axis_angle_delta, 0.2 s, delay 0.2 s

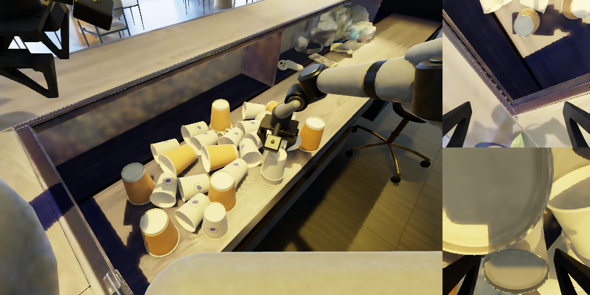R 563 -115 73, 2 -2 -100, 39 92 -1, 69. L 384 315 416, 19 10 -98, -96 -19 -21, 89. Base. Camera 62 60 574, 70 0 -71, 0 -100 0

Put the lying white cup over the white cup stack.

right position: 0.0 0.1 -1.0; gripper: 7.0
left rotation: 0.04 -0.53 0.85 0.1
base: 0.0 0.0 0.0
